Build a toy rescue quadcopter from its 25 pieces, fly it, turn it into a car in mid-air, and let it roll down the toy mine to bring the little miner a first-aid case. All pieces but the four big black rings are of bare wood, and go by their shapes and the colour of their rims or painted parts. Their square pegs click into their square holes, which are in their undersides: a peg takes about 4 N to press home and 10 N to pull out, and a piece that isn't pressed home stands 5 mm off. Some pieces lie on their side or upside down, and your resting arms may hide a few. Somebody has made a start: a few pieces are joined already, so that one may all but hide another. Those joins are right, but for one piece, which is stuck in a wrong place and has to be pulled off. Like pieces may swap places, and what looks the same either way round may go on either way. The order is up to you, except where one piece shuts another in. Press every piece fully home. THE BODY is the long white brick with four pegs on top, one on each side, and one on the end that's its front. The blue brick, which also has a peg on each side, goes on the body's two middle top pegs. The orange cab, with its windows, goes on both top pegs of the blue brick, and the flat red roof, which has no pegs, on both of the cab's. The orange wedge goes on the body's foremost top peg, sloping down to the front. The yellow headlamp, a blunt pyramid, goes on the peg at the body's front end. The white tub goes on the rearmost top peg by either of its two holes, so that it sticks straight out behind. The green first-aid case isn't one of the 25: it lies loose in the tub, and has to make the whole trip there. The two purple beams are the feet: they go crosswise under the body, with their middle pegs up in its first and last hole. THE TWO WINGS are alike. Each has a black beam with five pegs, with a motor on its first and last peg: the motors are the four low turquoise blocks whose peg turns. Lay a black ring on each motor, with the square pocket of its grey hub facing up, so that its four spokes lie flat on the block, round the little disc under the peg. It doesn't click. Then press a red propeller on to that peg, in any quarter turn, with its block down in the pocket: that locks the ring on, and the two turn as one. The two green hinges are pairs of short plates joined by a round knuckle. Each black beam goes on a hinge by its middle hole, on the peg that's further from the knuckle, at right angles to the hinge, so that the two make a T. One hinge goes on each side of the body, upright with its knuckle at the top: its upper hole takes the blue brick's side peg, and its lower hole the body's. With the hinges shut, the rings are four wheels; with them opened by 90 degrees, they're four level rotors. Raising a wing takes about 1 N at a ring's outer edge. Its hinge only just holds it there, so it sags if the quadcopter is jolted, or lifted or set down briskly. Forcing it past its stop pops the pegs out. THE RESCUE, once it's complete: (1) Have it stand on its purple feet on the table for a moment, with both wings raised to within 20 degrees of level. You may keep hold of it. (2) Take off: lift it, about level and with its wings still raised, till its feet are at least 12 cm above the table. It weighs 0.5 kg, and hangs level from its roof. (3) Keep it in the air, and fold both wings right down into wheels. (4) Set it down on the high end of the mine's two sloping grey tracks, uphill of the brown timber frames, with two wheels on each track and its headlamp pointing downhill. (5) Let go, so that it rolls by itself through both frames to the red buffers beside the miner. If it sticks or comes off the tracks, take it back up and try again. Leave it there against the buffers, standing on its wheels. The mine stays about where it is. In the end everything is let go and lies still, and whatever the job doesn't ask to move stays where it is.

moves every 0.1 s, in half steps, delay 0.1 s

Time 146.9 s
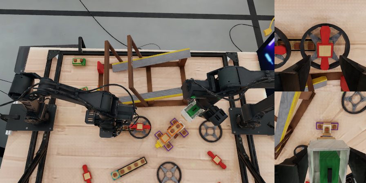C567 R555701319482598499563511423052 L473739316500600500400500503045

R500524503501500496490
R513554519502500491490
R516546518501500493490
R508548506499500492490
R501560498500500490490
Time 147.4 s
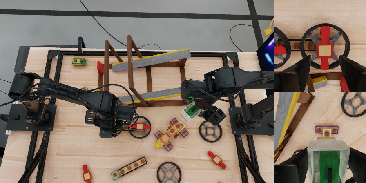C567 R556709322487599500563508423052 L473739316500600500400500503045

R500568500500500487490
R500544500499500492490
R500536500499500494490
R501536498499500494490
R501534498501500493490
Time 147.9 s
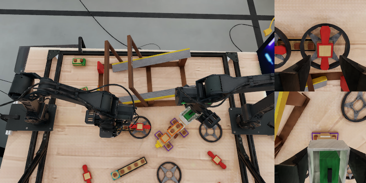C567 R556722321495600500563503423052 L473739316500600500400500503045

R500526500
R500522500
R500518500500500497490
R500514500
R503512500
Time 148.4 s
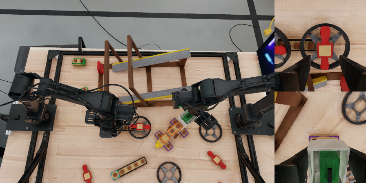C567 R556727321497600500564501423052 L473739316500600500400500503045

R501512498500500497490
R500512500
R499510502
R501508498
hold
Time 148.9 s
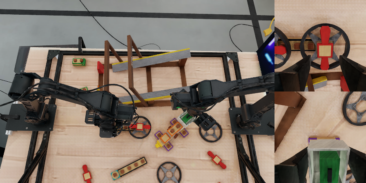C567 R557730321499600500563501423052 L473739316500600500400500503045

hold
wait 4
R500512500501500498490
R498522499
R498522499
R500518497
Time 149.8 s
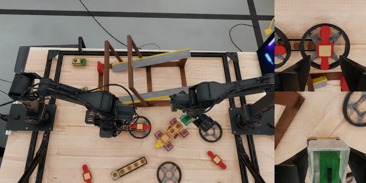C567 R557733321500600500564500423052 L473739316500600500400500503045

R498514499
R498512499
R500510500
R501510498
R498510499
